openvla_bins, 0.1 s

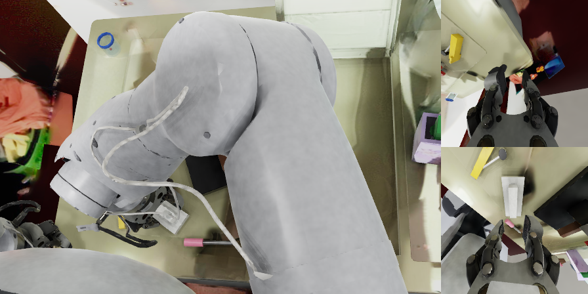R -101 111 838, 22 33 92, 57 -81 16, 39. L -306 185 876, 18 23 96, -63 77 -6, 29. Camera 847, -23 -33 -92

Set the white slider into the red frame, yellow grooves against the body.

127 129 129 127 127 129 84 128 128 128 128 128 128 62
